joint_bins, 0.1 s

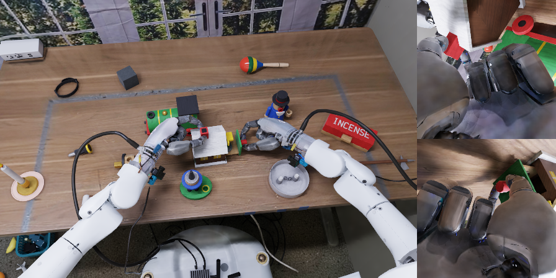R joints -62 -40 -13 -89 -16 20 15, 498 -178 32, 1 70 -71, -99 9 8, 14, tips -41 -157 224, -39 -179 224, -17 -148 123, 4 -150 118, 19 -160 112. L joints 49 40 42 -102 3 -5 10, 500 -54 123, 2 -87 -49, 100 6 -7, 19, tips -66 145 222, -67 175 223, -34 144 125, -13 145 122, 3 153 113. Camera 44 12 879, 50 -9 -86, -17 -98 0

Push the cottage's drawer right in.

128 130 127 125 126 124 127 0 128 128 128 128 128 128 128 128 128 128 128 128 128 128 128 128 128 128 128 128 128 128 0 128 128 128 128 128 128 128 128 128 128 128 128 128 128 128
